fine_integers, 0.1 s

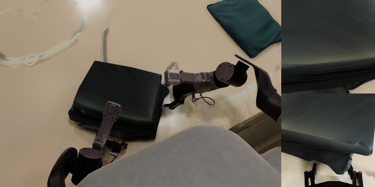R 314 -203 25, 31 59 -75, 90 -44 2, 70. L 261 43 22, 29 -32 -90, -72 -70 1, 71. Camera 107 14 908, 28 -14 -95, -46 -89 0
31420,-20332,2461,-22406,-14023,-8659,6969,26066,4289,2201,26720,-11232,5901,7060

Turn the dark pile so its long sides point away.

28366,-18141,2562,-23549,-12301,-9056,7042,27889,6652,2205,25603,-13240,5615,7060
